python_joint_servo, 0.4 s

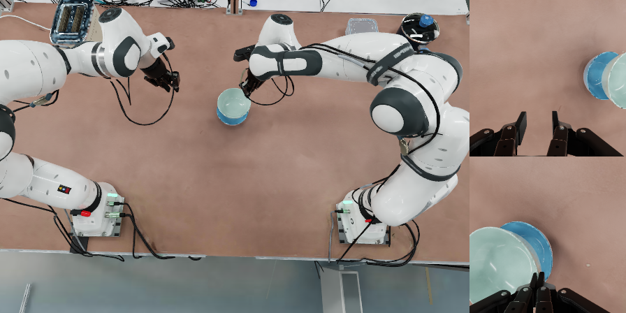R joints 32 26 11 -109 19 133 -7, 433 -59 128, -18 23 -96, 57 -77 -29, 4. L joints -18 -5 -14 -139 -25 137 -4, 405 233 201, -4 -29 -96, -15 -94 29, 36. Camera -155 -12 1124, 30 0 -95, 3 -100 1
right.servo_j([0.552, 0.448, 0.186, -1.895, 0.324, 2.328, -0.126])
right.gripper.move(0.004)
left.servo_j([-0.312, -0.093, -0.239, -2.433, -0.438, 2.396, -0.062])
left.gripper.move(0.036)

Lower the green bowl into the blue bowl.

right.servo_j([0.534, 0.527, 0.208, -1.893, 0.359, 2.412, -0.184])
right.gripper.move(0.000)
